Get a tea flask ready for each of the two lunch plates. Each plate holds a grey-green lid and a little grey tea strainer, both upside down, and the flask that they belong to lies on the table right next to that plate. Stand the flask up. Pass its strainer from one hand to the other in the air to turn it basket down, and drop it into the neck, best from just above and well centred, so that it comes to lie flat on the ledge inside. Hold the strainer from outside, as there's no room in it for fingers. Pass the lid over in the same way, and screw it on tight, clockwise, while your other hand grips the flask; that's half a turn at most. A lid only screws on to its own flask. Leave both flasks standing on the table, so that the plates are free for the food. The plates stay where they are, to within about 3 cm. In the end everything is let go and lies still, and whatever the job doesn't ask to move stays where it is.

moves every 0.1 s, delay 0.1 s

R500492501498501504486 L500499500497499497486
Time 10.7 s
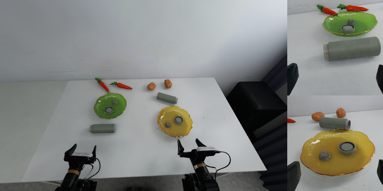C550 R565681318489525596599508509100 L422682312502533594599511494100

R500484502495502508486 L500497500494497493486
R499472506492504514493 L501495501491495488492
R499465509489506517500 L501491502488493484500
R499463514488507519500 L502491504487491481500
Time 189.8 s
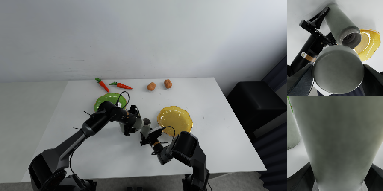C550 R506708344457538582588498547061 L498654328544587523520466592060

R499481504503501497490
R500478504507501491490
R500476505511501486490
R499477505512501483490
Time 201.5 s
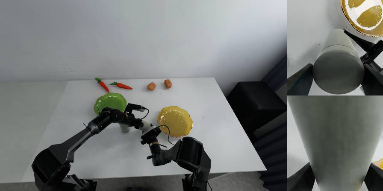C550 R511700346478534592577448537061 L495673339549584522582464455060

R490496498501497501490
R490496498501497501490 L500499501502502501528
R490496498500497501490 L500499501502502501528
R491496498501497501490 L500499500502502501523
R501502500 L500496500502501500505
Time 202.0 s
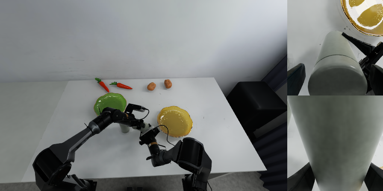C550 R506697345472531591576450541061 L495674339549585521581465454085

R506506501498502498490 L500494500
R508507501498502498490 L500494500
R508507501498502498490 L500494500
R508507501498502498490 L495485498
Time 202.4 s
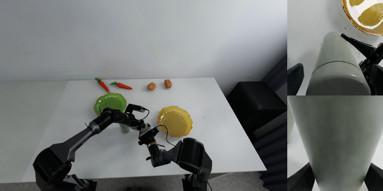C550 R506697345471530591576450541061 L495674339549585521581465454086

R508507501498503498490 L490476495
R509508501498503498490 L481468490503500499500
R509508501498503498490 L474460485504499497500
R509507501497503498490 L476463487505498497500
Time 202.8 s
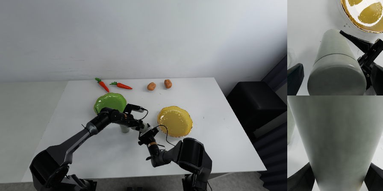C550 R506696345471530591576450541061 L493670337549584521581465453086

R509509501496503501490 L473470481507497496500
R509511501495502504490 L470475476509496495500
R509512501495502504490 L472479479509496495500
R510515501492502508490 L477479485509495494500
